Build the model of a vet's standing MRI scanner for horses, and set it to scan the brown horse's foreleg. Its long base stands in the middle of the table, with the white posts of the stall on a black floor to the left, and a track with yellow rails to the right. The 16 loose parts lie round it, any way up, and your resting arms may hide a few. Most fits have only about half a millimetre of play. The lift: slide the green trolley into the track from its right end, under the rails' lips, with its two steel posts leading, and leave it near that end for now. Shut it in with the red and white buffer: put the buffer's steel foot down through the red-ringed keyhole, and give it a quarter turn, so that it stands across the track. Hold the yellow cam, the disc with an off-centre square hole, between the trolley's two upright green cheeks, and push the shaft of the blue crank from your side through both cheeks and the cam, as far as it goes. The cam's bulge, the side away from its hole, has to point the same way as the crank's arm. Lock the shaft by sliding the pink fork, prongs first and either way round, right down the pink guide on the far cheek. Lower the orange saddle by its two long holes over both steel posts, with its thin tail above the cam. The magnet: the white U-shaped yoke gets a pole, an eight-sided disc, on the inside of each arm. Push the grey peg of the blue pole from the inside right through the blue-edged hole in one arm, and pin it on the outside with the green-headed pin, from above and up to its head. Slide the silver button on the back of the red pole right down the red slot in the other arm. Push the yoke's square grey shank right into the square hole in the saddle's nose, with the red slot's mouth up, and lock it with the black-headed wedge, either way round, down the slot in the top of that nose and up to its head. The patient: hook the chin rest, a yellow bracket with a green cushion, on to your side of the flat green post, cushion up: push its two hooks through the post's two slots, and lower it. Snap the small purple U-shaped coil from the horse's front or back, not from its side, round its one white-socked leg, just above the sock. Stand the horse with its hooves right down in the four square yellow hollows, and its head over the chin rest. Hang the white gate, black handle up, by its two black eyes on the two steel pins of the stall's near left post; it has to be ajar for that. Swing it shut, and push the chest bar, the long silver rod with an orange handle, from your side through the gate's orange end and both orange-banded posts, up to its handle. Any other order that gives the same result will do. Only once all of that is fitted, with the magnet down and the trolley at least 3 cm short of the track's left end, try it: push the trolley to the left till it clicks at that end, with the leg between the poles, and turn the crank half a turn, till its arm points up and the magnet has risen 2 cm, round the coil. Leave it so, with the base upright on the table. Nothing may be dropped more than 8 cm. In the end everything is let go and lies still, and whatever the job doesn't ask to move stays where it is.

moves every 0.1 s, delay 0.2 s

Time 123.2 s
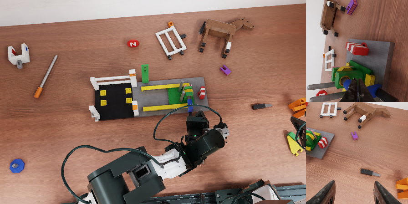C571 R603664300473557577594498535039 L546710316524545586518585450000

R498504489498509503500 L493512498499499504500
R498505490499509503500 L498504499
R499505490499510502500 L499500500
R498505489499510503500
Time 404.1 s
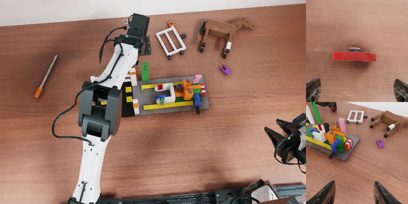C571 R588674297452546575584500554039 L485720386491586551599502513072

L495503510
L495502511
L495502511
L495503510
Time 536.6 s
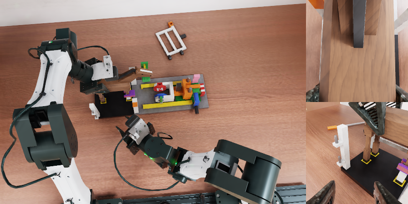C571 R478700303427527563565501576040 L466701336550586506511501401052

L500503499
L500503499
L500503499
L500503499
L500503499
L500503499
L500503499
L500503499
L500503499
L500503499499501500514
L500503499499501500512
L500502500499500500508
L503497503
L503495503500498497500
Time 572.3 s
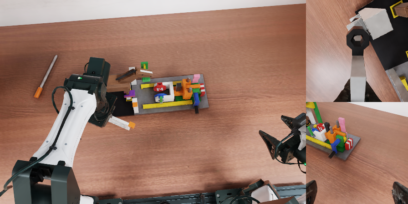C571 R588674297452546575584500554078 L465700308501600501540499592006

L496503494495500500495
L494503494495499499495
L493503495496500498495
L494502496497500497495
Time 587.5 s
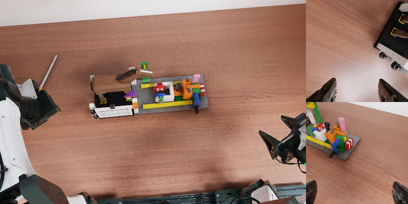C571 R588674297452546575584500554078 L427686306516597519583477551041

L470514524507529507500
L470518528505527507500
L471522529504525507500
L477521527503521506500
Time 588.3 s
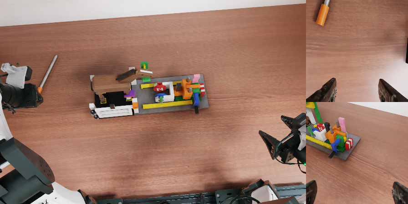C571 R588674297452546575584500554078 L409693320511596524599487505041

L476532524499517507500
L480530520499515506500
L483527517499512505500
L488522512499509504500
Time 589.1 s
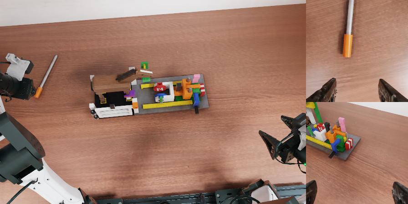C571 R588674297452546575584500554078 L397704332505597524598499480041

L494520506498505501500
L494519507499505501500
L493519507499504501500
L494518506498504500500
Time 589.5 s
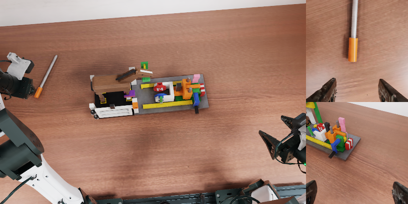C571 R588674297452546575584500554078 L395707334504597524597501476041

L496517504498502500500
L498515502
L499514501
L500514501
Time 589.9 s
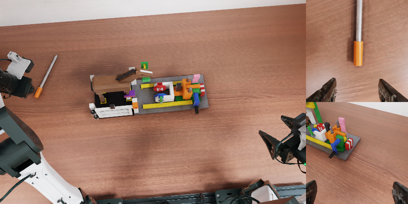C571 R588674297452546575584500554078 L394708335504597524596503473041

L500514501
L500512501
L500508500
L500503501
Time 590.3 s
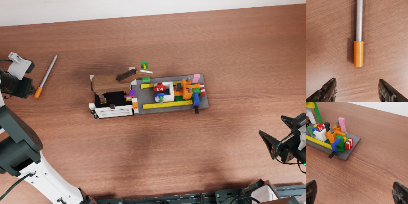C571 R588674297452546575584500554078 L394710335504597523596502473041

hold
hold
L503511504
L506521508
L508521504
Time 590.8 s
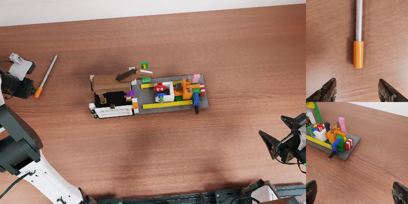C571 R588674297452546575584500554078 L393712335504597523596503473041

L511525499496500497500
L512526499496500497500
L512522499496500497500
L513522497496500497500
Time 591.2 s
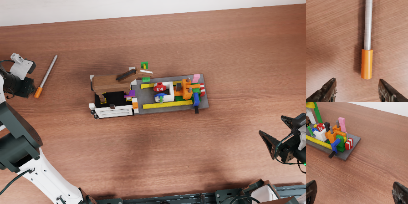C571 R588674297452546575584500554078 L391716338502597525596505473041

L511520498497499498500
L511518497497499498500
L512518496496499497500
L512518496496499497500
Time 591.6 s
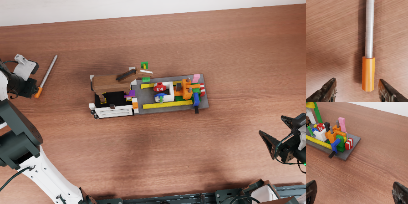C571 R588674297452546575584500554078 L392720340502597525596505472041

L511518496497499497500
L511517496497499497500
L512517496496499497500
L512515496496499497500
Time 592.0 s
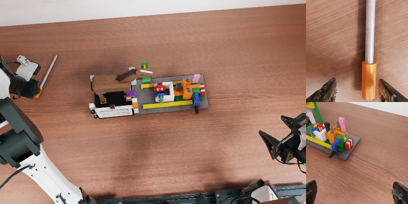C571 R588674297452546575584500554078 L392723340502597525596505472041

L511512496497499497500
L510509496498499498500
L510507496498499498488
L510507494497499497488
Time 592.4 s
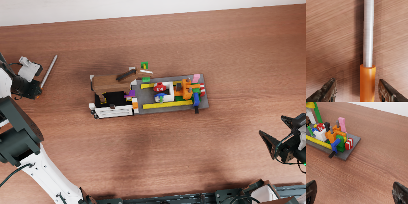C571 R588674297452546575584500554078 L392725340503597524596504471041

L510506495497499497494
L509505496498499498500
L507504496498499498500
L504502497
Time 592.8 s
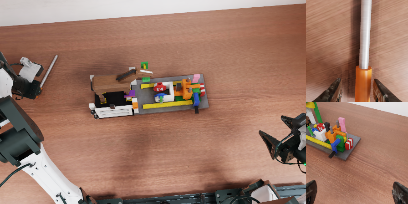C571 R588674297452546575584500554078 L393726340503597523596504472030

L500498500500499500492
L500499500500500500492
hold
hold
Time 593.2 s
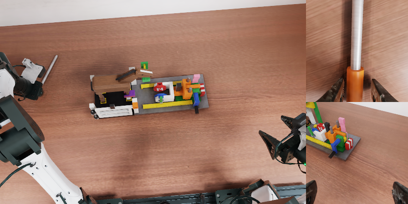C571 R588674297452546575584500554078 L395728339504597522596502472024

hold
hold
L500499500500500500484
L500499500500500500484
L500499500500500500493
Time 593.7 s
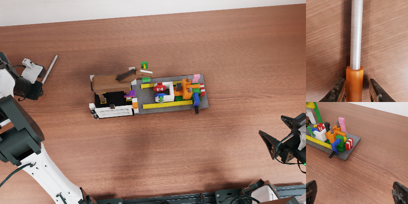C571 R588674297452546575584500554078 L395728339505597522596502473018

L500498501501500500493
L499499501501500500493
L500499500
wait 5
L500488499500500500490
L501477498499500500490
L514464502501499500490
L523453509503498502490
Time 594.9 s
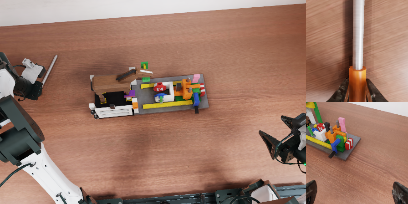C571 R588674297452546575584500554078 L396727339506598521596500472014

L537445514506496502490
L547444512507495502490
L551450504506493500490
L552455498504492499490
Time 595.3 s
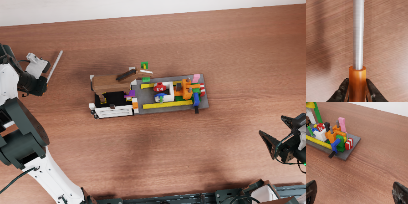C571 R588674297452546575584500554078 L405717340507597522596499472014

L545462495503492498490
L539466494504492498490
L534469493504492499490
L533471491504492498490
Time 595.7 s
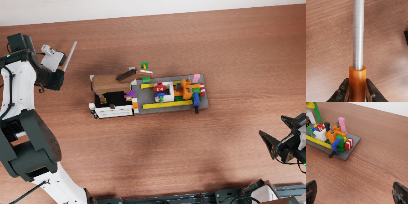C571 R588674297452546575584500554078 L424704340508596525597498475014

L533471490504493498490
L533471489504493498490
L534473487504493498490
L534474484503493497490
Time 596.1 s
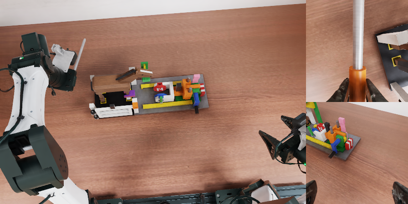C571 R588674297452546575584500554078 L436697337509595528598496480014

L533476482503493497490
L531477481503493497490
L531479479503492496490
L531480478503492496490
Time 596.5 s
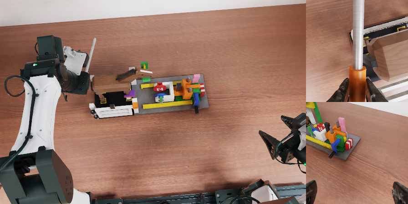C571 R588674297452546575584500554078 L449690331512594531598493483014

L530482475503492495490
L529484474502492495490
L528485474502492494490
L518488484502493496490
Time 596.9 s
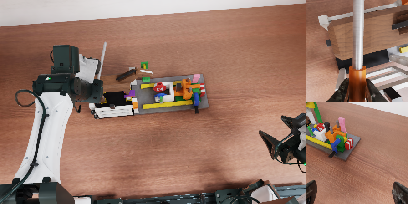C571 R588674297452546575584500554078 L461686323516593534598488486014

L516490482501493495490
L519492476501493495490
L524491470501493493490
L516490481502494495490
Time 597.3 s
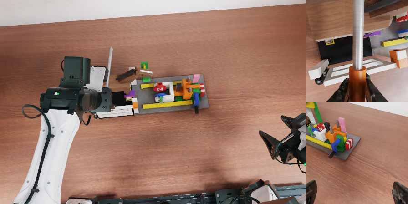C571 R588674297452546575584500554078 L469683316519592535598483491014

L514492480501493494490
L517497474500493493490
L521496467500494492490
L520495466501493491490
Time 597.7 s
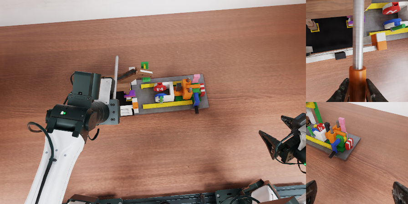C571 R588674297452546575584500554078 L475682307523590537597477494014

L518498466500492490490
L517501465499492489490
L515503465498492488490
L514505465497492488490
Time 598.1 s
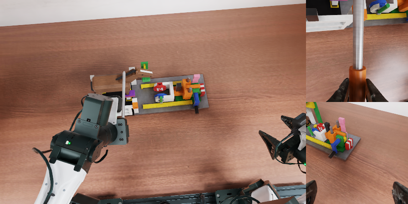C571 R588674297452546575584500554078 L484683292531587537595468497014

L513506465497492488490
L512510466495492487490
L510513467494491487490
L509515468493491487490
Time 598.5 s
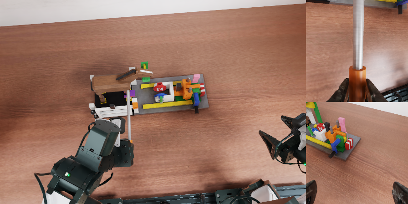C571 R588674297452546575584500554078 L489686278540584536590456502014

L506508480495493490490
L507511490496494492490
L509515496496496494490
L509520494496498496490
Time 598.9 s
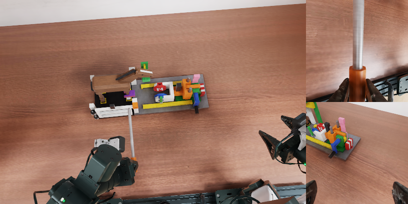C571 R588674297452546575584500554078 L492691270549580535584446508014

L508516495497499496490
L506510497498499496490
L504506502
L504502507
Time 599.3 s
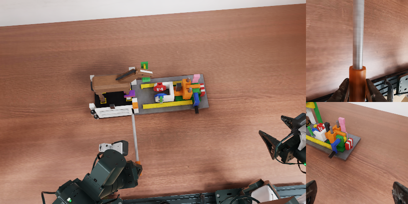C571 R588674297452546575584500554078 L494697267551579532582443510014

L503501509501500500490
L501503510
L500503511
L500503511
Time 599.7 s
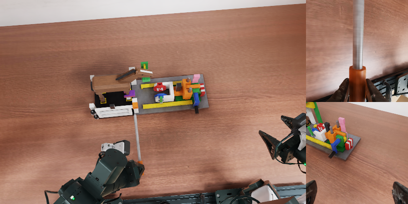C571 R588674297452546575584500554078 L496699268554578531580441511014

L500502508
L499500506
L499499505
L499498505
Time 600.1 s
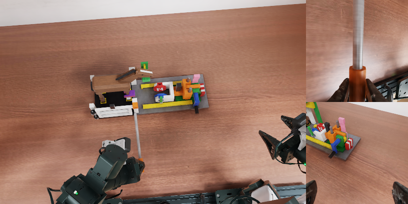C571 R588674297452546575584500554078 L496700270553579531580442511014

L500498504
L500498505
L500498504
L499498504
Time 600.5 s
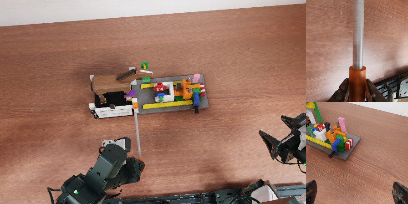C571 R588674297452546575584500554078 L496700270553579531581442510014

L499497503
L500497502
L500497502
L501497502
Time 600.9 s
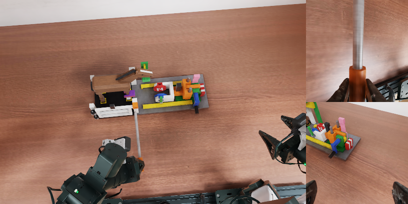C571 R588674297452546575584500554078 L495701271553579531581442510014

L501497501
L501497501
L501497501
L501497501
L501497501
L501497501
L500498501
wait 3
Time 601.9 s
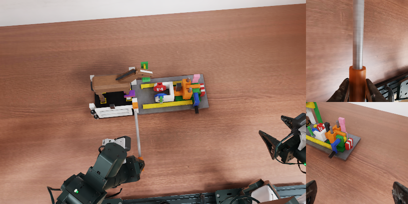C571 R588674297452546575584500554078 L496700271553579531581442509014

L501498501
L501498503
L500499503
L499501502
L499501503
L499501504
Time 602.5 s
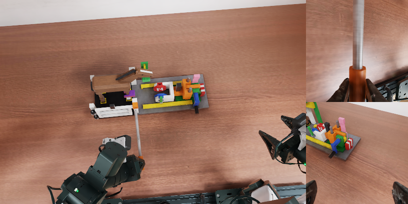C571 R588674297452546575584500554078 L496700272553579532581442510014

L500501505
L500500505
L501499504
L501499505
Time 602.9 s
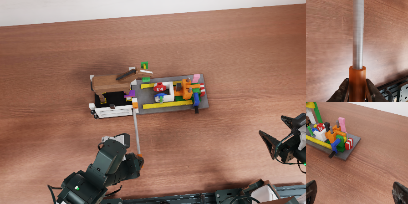C571 R588674297452546575584500554078 L495700274552579533581443511014

L501498506
L500499505
L500500503
L500499502
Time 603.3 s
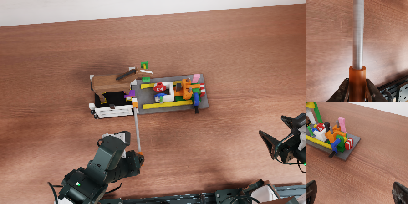C571 R588674297452546575584500554078 L495700275552579532581442510014

hold
hold
L499499508
L499500514
L498500518
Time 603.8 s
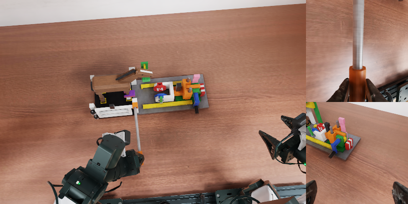C571 R588674297452546575584500554078 L495700276553579532581442510014

L498499518
L497499519
L497501517
L497501517
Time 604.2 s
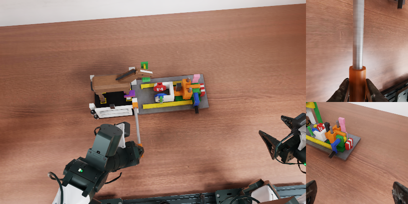C571 R588674297452546575584500554078 L495700282553579531581442511014

L497501518
L497501518
L497501518
L497502518
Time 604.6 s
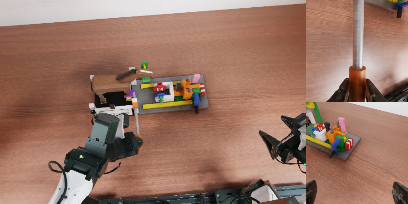C571 R588674297452546575584500554078 L494699289553579531581442510014

L497501518
L497501518500501501490
L497501518
L497501519
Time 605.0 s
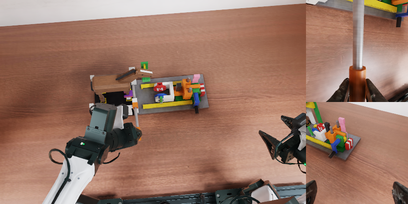C571 R588674297452546575584500554078 L493700295552579531581442510014

L498501517
L498501511
L499501509
L499501508
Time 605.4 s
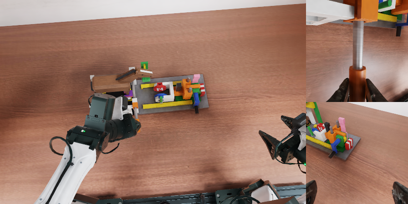C571 R588674297452546575584500554078 L492700302552580531582443510014

L499501509
L499501508
L499501506
L499501505
